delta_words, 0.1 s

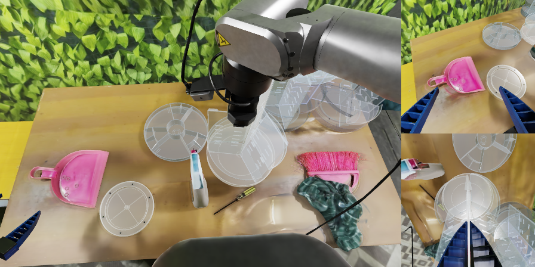R 89 495 292, 1 100 6, 12 -6 99, 2. L -408 541 92, 30 58 76, 94 -1 -35, 102. Camera 754, 0 89 46, 100 0 0

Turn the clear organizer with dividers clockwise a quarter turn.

R left 2 up 2 away 7 tipaway 1 cw 6 close 2
